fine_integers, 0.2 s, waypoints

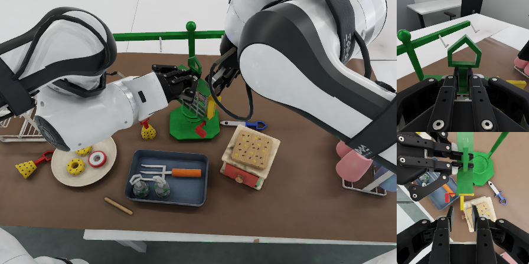R 371 -39 422, 17 20 -96, 75 -66 0, 32. L 431 24 395, 71 -62 -34, -66 -76 0, 13. Camera -14 -2 856, 52 2 -85, 3 -100 0
37132,-3893,42241,-27394,-12418,-3657,3170,43097,2383,39516,21419,-8024,15077,1304

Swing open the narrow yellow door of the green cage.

37124,-3724,39830,-27285,-12383,-4136,3168,43090,2386,39485,21432,-8028,15064,50
